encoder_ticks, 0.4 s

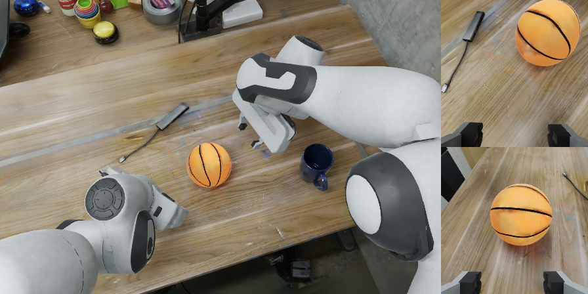R joints -13 29 11 -113 28 124 -77, 568 -208 136, -18 48 -86, 98 20 -9, 53. L joints 9 16 -28 -146 1 181 78, 487 63 139, 30 -22 -93, -76 -65 -9, 54. Camera 148 8 1014, 42 -14 -90, -31 -95 0
1900,2373,2172,766,2370,3458,1167,53,2155,2232,1730,385,2064,4108,2933,54

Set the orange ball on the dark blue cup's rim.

1894,2550,2203,978,2320,3322,1007,55,2282,2469,1586,451,2113,4268,3034,56
